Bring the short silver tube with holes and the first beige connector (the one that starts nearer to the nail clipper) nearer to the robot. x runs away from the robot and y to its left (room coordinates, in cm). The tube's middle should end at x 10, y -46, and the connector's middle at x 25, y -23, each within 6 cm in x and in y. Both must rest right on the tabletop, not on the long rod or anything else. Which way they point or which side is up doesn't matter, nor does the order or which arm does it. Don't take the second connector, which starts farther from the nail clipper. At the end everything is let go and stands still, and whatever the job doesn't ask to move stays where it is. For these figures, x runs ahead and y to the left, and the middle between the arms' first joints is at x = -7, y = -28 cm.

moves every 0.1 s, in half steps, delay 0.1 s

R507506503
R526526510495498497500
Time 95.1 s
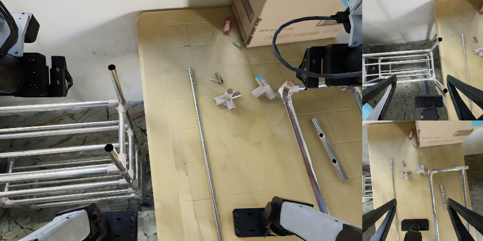C567 R571597320501589546600497504098 L434599315498589545600501503098

R556556517488496492500
R585590520480492489500
R608618516476486488500
R622636504474482490500
R629644484476476492500
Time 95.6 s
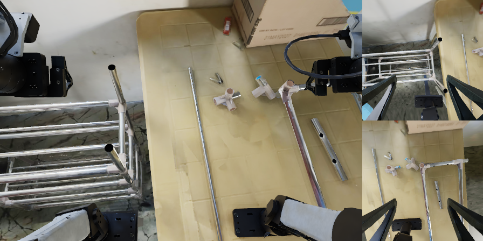C567 R586613321505594534600494503098 L434599315498589545600501503098

R622646465479472495500
R609644447484468501500
R589634438488468504500
R565614438493470507500
R542588450497472507500
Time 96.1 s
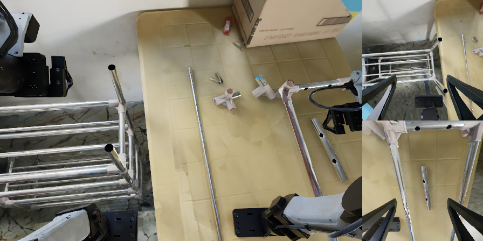C567 R610644309502599516599496511098 L434599315498589545600501503098

R521556470501476506500
R506528489503482504500
R496510501503486506500
R488504502503492506500
R486504498501494508500
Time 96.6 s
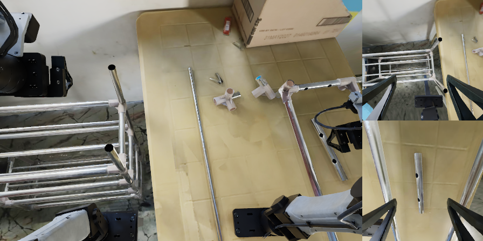C567 R616653304501599515598495521098 L434599315498589545600501503098

R485504496501496508500
R483504497500498510500
R485504494499498508500
R487504494499500508500
R491504493497500507500
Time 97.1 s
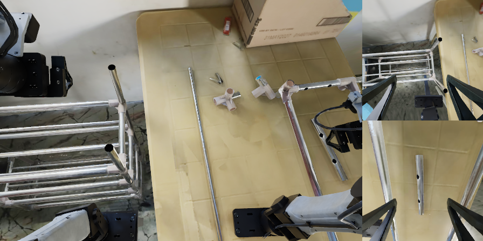C567 R615653304500599517597496523098 L434599315498589545600501503098

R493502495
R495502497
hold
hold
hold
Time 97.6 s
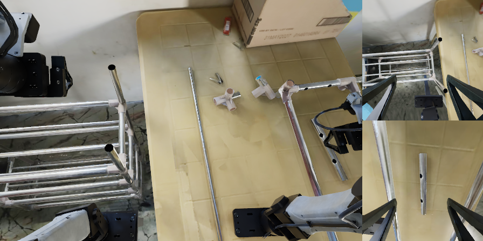C567 R614654303497599516597500523098 L434599315498589545600501503098

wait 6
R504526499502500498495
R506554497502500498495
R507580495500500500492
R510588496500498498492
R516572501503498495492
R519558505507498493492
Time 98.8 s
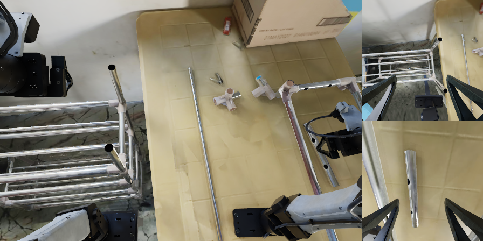C567 R613665302494599513597503523087 L434599315498589545600501503098

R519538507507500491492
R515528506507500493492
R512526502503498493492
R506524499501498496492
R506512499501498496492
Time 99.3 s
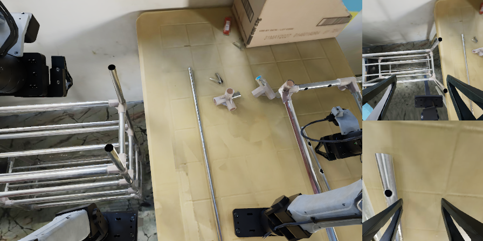C567 R614671302496599516597501523074 L434599315498589545600501503098

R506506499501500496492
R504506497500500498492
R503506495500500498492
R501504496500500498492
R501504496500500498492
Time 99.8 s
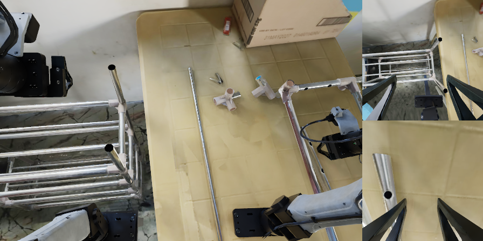C567 R615672303496599516597500523058 L434599315498589545600501503098

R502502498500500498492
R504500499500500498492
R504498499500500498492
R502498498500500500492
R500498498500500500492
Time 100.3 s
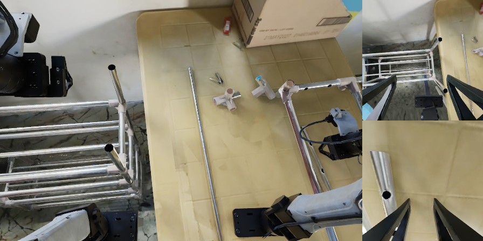C567 R615672302497599516597499523044 L434599315498589545600501503098

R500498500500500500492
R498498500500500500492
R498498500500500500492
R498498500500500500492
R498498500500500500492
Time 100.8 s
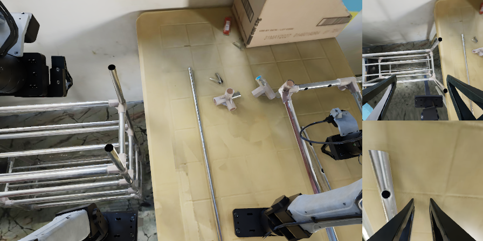C567 R615672302497599516597499523029 L434599315498589545600501503098

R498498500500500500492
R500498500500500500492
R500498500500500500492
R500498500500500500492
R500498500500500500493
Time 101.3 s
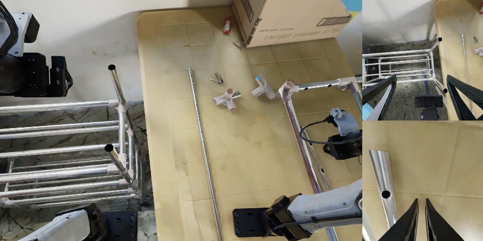C567 R615672302497599516597499523016 L434599315498589545600501503098

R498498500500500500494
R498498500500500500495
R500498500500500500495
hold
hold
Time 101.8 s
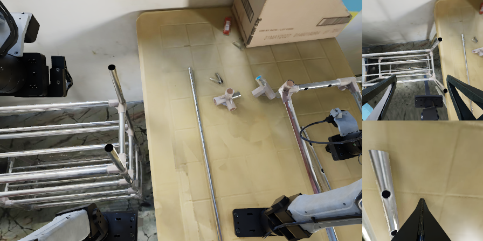C567 R615672302497599516597499523000 L434599315498589545600501503098

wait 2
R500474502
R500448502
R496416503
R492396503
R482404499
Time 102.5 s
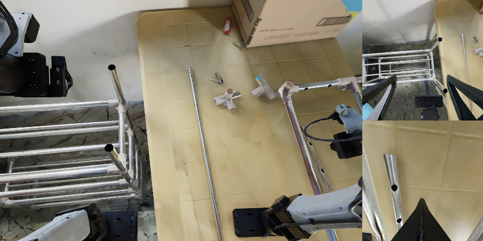C567 R615664302498599517597498523000 L434599315498589545600501503098

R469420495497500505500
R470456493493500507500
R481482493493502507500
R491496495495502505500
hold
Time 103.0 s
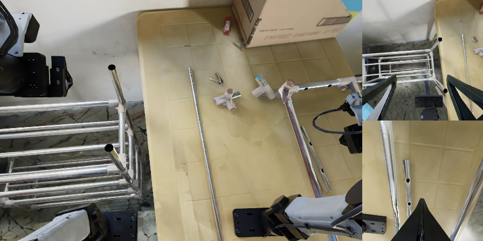C567 R612652302498599516597498524000 L434599315498589545600501503098

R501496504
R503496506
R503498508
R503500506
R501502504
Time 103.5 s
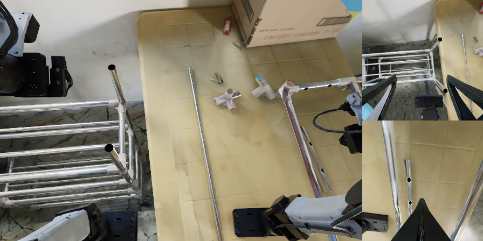C567 R612651302497599516597499523000 L434599315498589545600501503098

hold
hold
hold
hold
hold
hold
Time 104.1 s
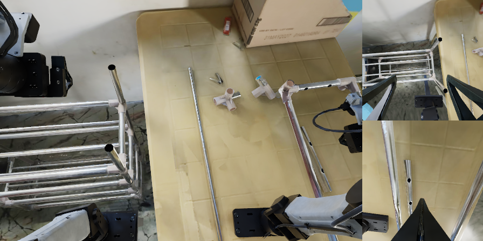C567 R612651302497599516597499523000 L434599315498589545600501503098

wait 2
R490514489499502508534
R479526481498502514534
R471534474497502519521
R469532475497502519500
R472530476499502518500
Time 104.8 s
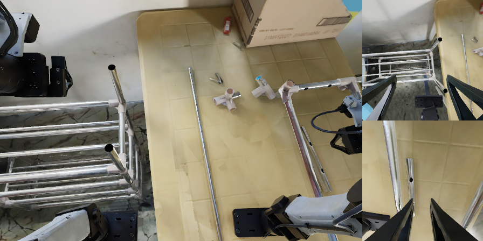C567 R610653301495599514597502523033 L434599315498589545600501503098

R472524480501502516500
R472524478500500514500
R475522482500500514500
R477520484500500512500
R479520485502500512500
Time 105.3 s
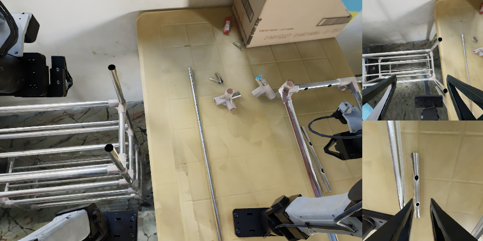C567 R607657298488599512597509521033 L434599315498589545600501503098

R477522484502500512500
R479518485502500510500
R484514488502500510500
R487510494503500508500
R489508494503500508500
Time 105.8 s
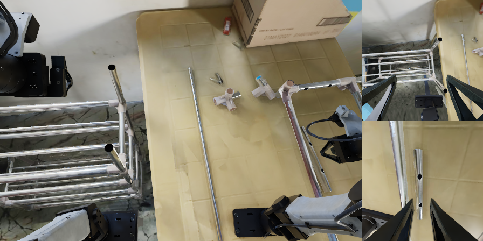C567 R605659296486598512597512521033 L434599315498589545600501503098

R489508494503500506500
R489508494501500506500
R489506494
R493502497
R496502499
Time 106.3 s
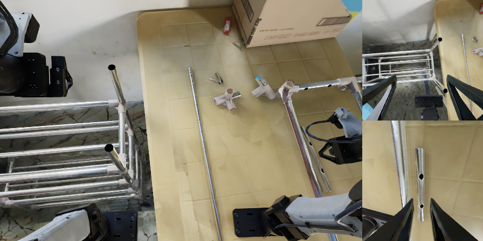C567 R604660295483598512597514521033 L434599315498589545600501503098

hold
hold
hold
R497526496
R495550495500502500500
R493562495
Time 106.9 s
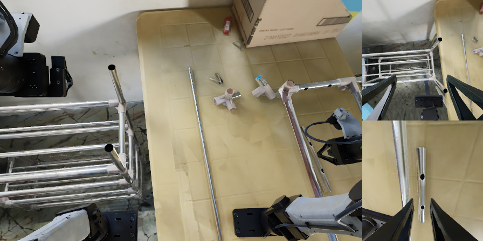C567 R603662295482598512597515521033 L434599315498589545600501503098

R500558502
R510540509505502495500
R510526511505502495500
R510512511503502495495
R510506509502502498495
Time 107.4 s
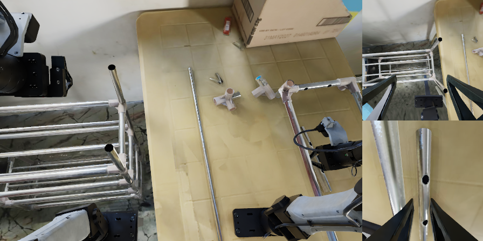C567 R602671294482598512597516520033 L434599315498589545600501503098

R505502505502502498492
R505502503500502498492
R503500504500502498492
R503500504500502500492
R502500502500502500492
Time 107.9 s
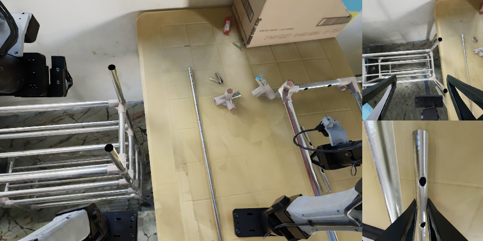C567 R602672294482598513597515520021 L434599315498589545600501503098

R502500502500502500492
R500500502500500500495
R502500502500500500495
R505478503500500500506
R509458503
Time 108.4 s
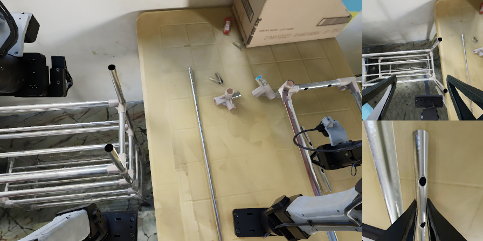C567 R602672294482598513597515520020 L434599315498589545600501503098

R509430503
R506408501
R499404494
R490410489
R483440485
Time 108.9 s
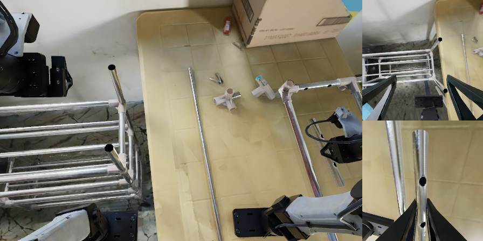C567 R606660297484598514597512520020 L434599315498589545600501503098

R483466485497500505500
R487480486
R492484491
R495484495
R497484494
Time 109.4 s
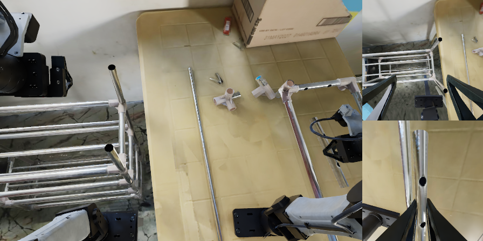C567 R604656295482598513597515520020 L434599315498589545600501503098

R499486496
R502490498
R502494500
R502496502
hold
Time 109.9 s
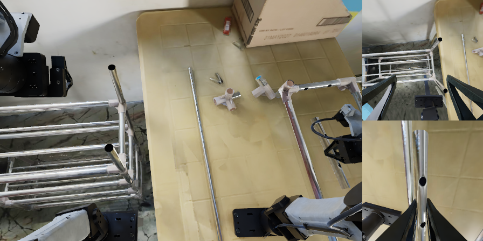C567 R603654295482598513597515519020 L434599315498589545600501503098

hold
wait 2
R471500507
R441498514499500496500
R423500515
R411506515499502496500
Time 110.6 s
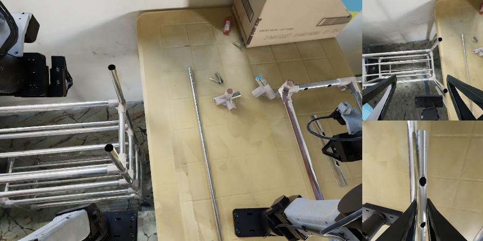C567 R599652296484598514597513522020 L434599315498589545600501503098

R415512512499506494500
R413516513499508492500
R447514509499510492500
R452518506496512490500
R448522507496514488500
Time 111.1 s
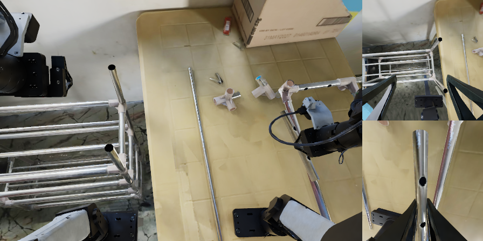C567 R582651299486598515596510527020 L434599315498589545600501503098

R426524506498510486500
R450520504500512488500
R456522505500516488500
R452528504500516488500
R432532503500512486500
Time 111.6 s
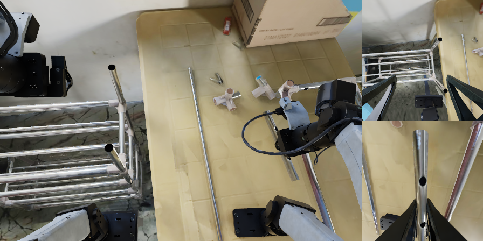C567 R568653299491598515597505526020 L434599315498589545600501503098

R456526505502514488500
R466536502502518489500
R466546502505518491500
R455554495505512491500
R464544502505512493500
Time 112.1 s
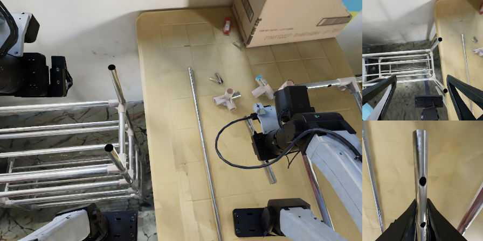C567 R555659297494599513596502526020 L434599315498589545600501503098

R481540505509514492500
R491540508509514492500
R496544501505510493500
R498540502505510495500
R499534504507508495500
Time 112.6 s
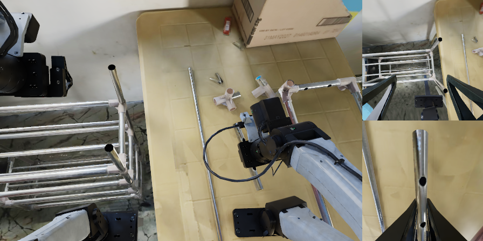C567 R550665294495599513597501523020 L434599315498589545600501503098

R499532504505506495500
R499530504505504493500
R501528504505504493500
R503524504505504493500
R505524505505504493500
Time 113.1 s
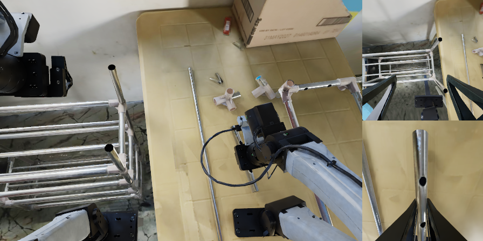C567 R548669293495599514597502522020 L434599315498589545600501503098

R507524507505504493500
R507522507503504493527
R507518505503502493527
R507516505503502493516
R507514505503502493500
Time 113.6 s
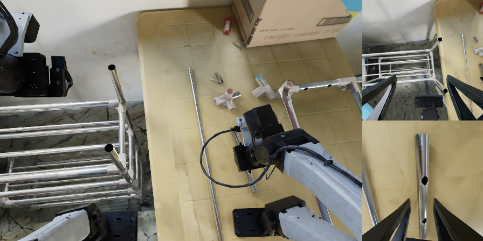C567 R548670293495599514598501522045 L434599315498589545600501503098

R507514503503502493500
R509514503503502493500
R506512501501502494500
R505508503
R503504504
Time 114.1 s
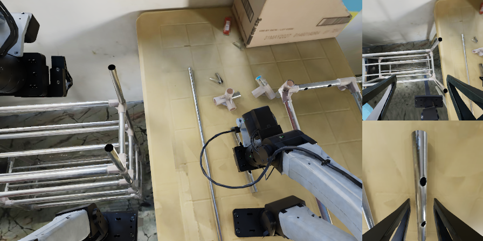C567 R549672294497599515598499521046 L434599315498589545600501503098

hold
hold
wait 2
R500474498
R500448498
R496406515502500502500
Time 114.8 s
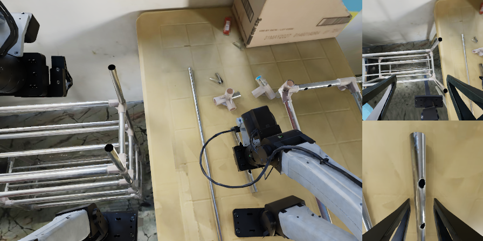C567 R549672294499599516598498521046 L434599315498589545600501503098

R493378532507498503500
R490398548507498503500
R491434556504496501500
R492464560500494500500
R495478545
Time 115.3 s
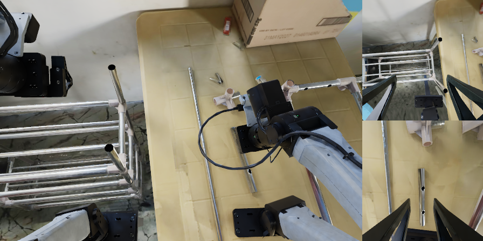C567 R546654304497598522598498521046 L434599315498589545600501503098

R490480561507494503507
R486482575513494506507
R484484596517492505500
R485482582517494505500
R482480588519492507505
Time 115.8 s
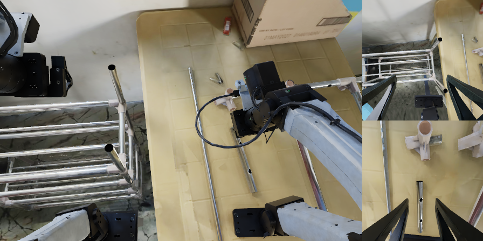C567 R546654313498598521597497523052 L434599315498589545600501503098

R481480592519494507505
R480482601517494507500
R482482586517494507500
R484480576515494508500
R487480565513494506500
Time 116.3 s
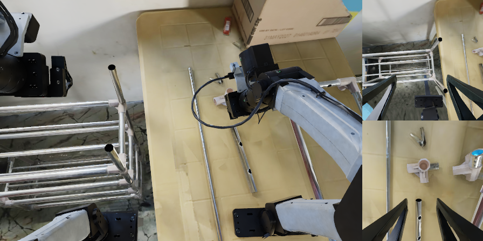C567 R543654328496596529597497525056 L434599315498589545600501503098

R488482561511494506500
R489484555509496507500
R489484546507496505500
R491484542507496505500
R492484538507496505500
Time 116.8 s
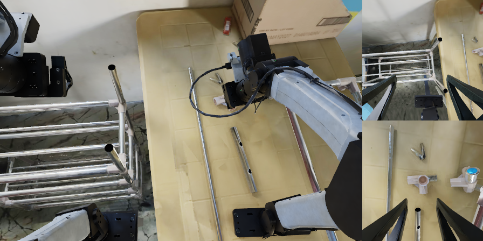C567 R541653336495595532597497526056 L434599315498589545600501503098

R492486536507496505500
R492486536507496505500
R494486536507496505500
R495486529507498505500
R496486523505498505500
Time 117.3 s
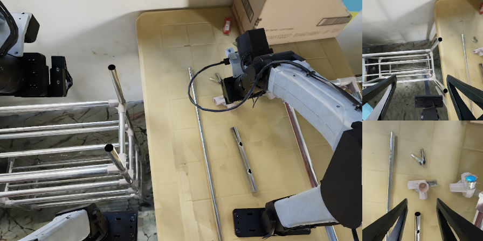C567 R541653339495594532596496527056 L434599315498589545600501503098

R495486521505498505500
R495486519505498505500
R497488519505498505500
R496490515505498503500
R497494509
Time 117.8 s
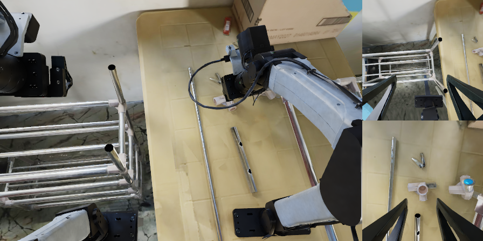C567 R540652341493594534596497527056 L434599315498589545600501503098

R497498505
hold
hold
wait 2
R499528508500500500496
R499558516
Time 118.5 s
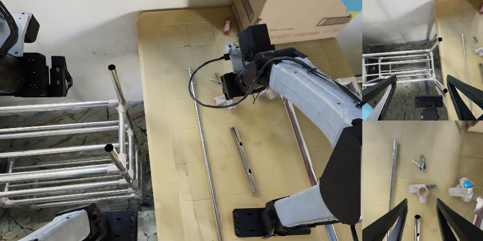C567 R540652342492593535596498527056 L434599315498589545600501503098

R498556512
R501562506
R501556506
R501546506
R502540502
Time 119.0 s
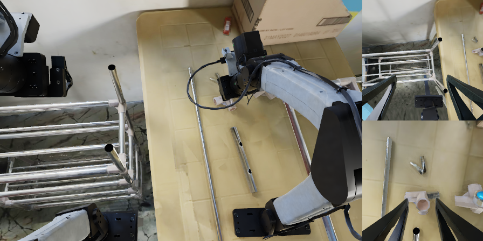C567 R539660346492593535596498528053 L434599315498589545600501503098

R503524495498500500495
R505516493498500500495
R504514489498500500493
R506516487496500499493
R506516485496500499493
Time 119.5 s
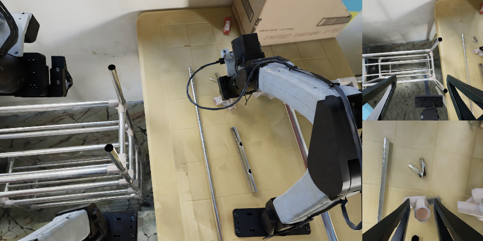C567 R539663348492593537596498528045 L434599315498589545600501503098

R505516483494500499493
R506514485496502499493
R503508491498502500493
R501504496498500500493
R500498500500500500493
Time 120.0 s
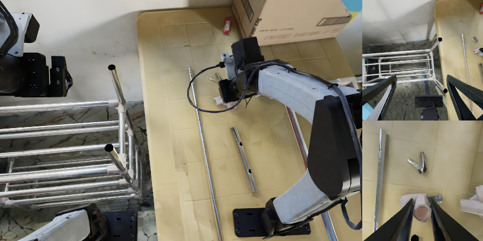C567 R540665346492594534596498528033 L434599315498589545600501503098

R500498502500500500493
R498498502500500500493
R500498502500500500493
R500498502500500500493
R500498502500500500495
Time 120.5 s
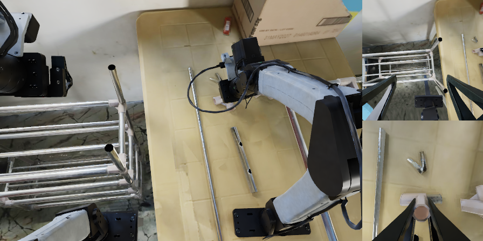C567 R540665346492594534596498528024 L434599315498589545600501503098

R500498502500500500495
R496468501500500500506
R494438499
R481416495
R470404489
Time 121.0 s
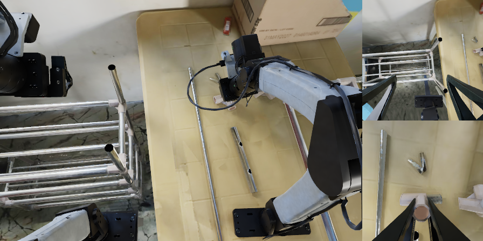C567 R540662346492594533596498528024 L434599315498589545600501503098

R475426486
R483454485
R495478485
R500486488
R497482494
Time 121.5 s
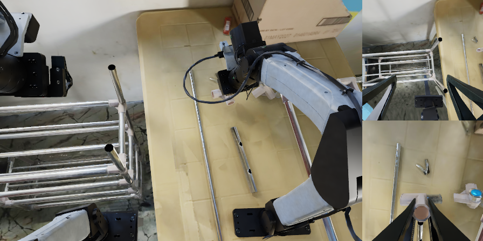C567 R536654345491594533596499528024 L434599315498589545600501503098

R496482499
R496484501
R499490504
R501496504
R501498504
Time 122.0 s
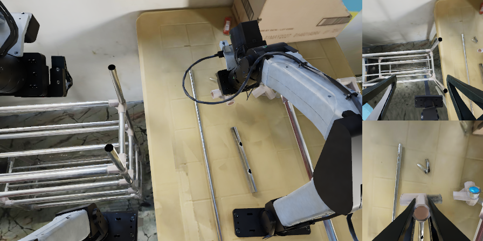C567 R536652344492594534596499528024 L434599315498589545600501503098

hold
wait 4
R470500493
R442500483
R423500476500496500500
R419500475
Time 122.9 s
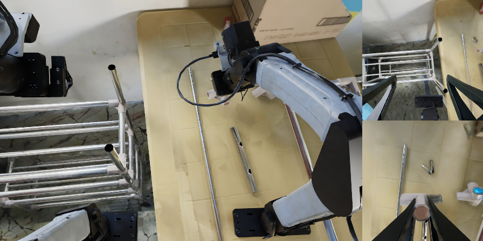C567 R530651343491594534595498530024 L434599315498589545600501503098

R425502478500500500500
R425504478498500500500
R450512482
R450518482495502497500
R446526479493502495500
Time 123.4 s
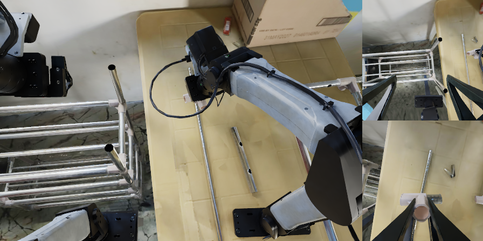C567 R514648338487592536594499535024 L434599315498589545600501503098

R431526475495498495500
R446524479495498495500
R452534480495500495500
R453546484495504495500
R446554483495502495500
